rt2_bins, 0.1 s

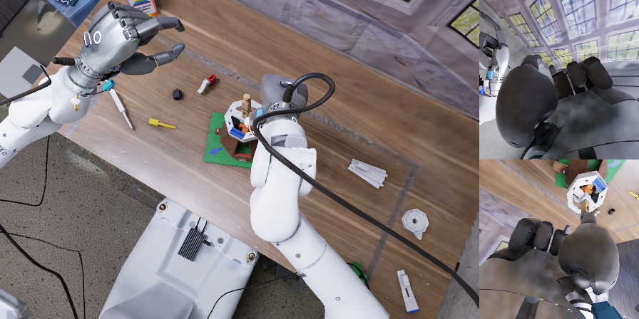R 579 -45 319, 1 17 -99, -100 1 -1, 34, tips -38 -145 237, -36 -188 239, -13 -152 139, 9 -147 136, 26 -157 126. L 566 124 467, 74 -62 -26, 38 7 92, 24, tips -35 142 237, -34 174 236, -12 143 142, 9 141 144, 23 151 131. Camera 318 -134 956, 20 11 -97, 48 -88 0

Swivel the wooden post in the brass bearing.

0 127 130 125 128 129 129 165 128 128 128 128 128 128 128 128 128 128 128 128 128 128 128 128 128 128 128 128 128 194 128 128 128 128 128 128 128 128 128 128 128 128 128 128 128
